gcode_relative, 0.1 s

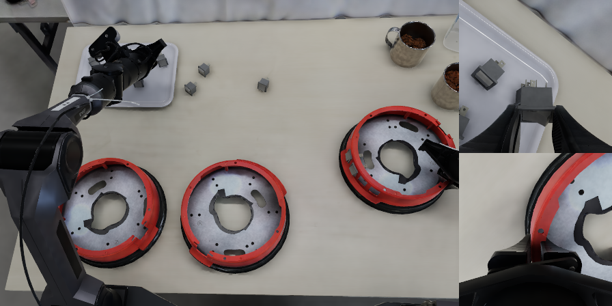R 282 -377 56, -3 -1 -100, 62 78 -3, 9. L 552 282 93, 74 -6 -67, 37 -80 48, 26. Camera 0 1 853, 38 8 -92, 6 -100 -7

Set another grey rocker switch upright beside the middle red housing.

T1 G91 G1 X0.0 Y0.0 Z0.0 A0.0 B0.0 C0.0 S0.0
T2 G91 G1 X-0.9 Y-12.8 Z1.5 A-2.4 B0.5 C-0.8 S18.7
